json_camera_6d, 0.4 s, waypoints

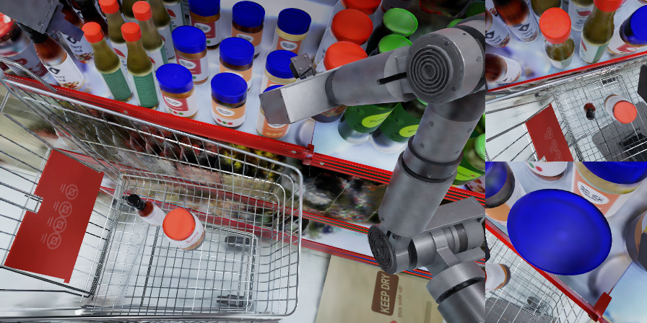R 78 -109 542, -26 -11 96, 91 -35 21, 79. L -264 -194 439, 16 1 99, 88 46 -14, 80. Camera 562, 6 -43 -90
{"right": {"position": [0.078, -0.109, 0.542], "rotation": [-0.315, -0.928, -0.198, 0.912, -0.354, 0.209], "gripper": 0.079}, "left": {"position": [-0.264, -0.194, 0.439], "rotation": [0.451, -0.890, -0.064, 0.878, 0.456, -0.144], "gripper": 0.080}}

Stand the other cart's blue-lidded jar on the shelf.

{"right": {"position": [0.079, -0.103, 0.519], "rotation": [-0.315, -0.928, -0.199, 0.910, -0.355, 0.214], "gripper": 0.080}, "left": {"position": [-0.264, -0.194, 0.439], "rotation": [0.451, -0.890, -0.064, 0.878, 0.456, -0.144], "gripper": 0.079}}
